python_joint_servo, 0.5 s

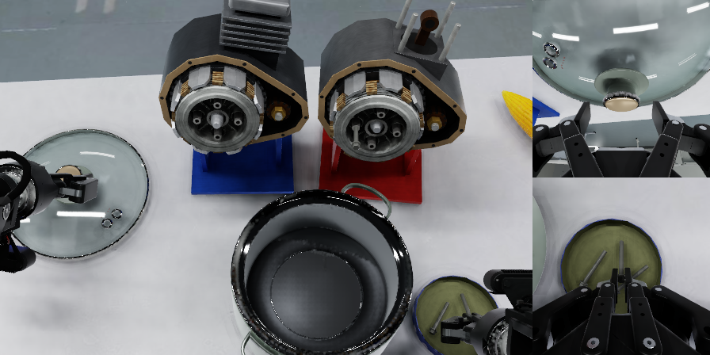R joints 94 -19 -58 110 -22 -29 -21, 327 -217 37, 41 1 -91, 2 -100 0, 10. L joints -57 35 -9 -42 -88 25 11, 525 387 67, 58 -10 -81, 16 99 0, 74. Camera 96 67 902, 46 1 -89, 3 -100 0
right.servo_j([1.648, -0.340, -1.020, 1.924, -0.383, -0.514, -0.375])
right.gripper.move(0.010)
left.servo_j([-0.990, 0.608, -0.153, -0.740, -1.534, 0.442, 0.189])
left.gripper.move(0.074)

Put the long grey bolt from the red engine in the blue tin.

right.servo_j([1.639, -0.356, -1.004, 1.925, -0.403, -0.507, -0.395])
right.gripper.move(0.025)
left.servo_j([-0.996, 0.580, -0.147, -0.701, -1.526, 0.443, 0.201])
left.gripper.move(0.000)
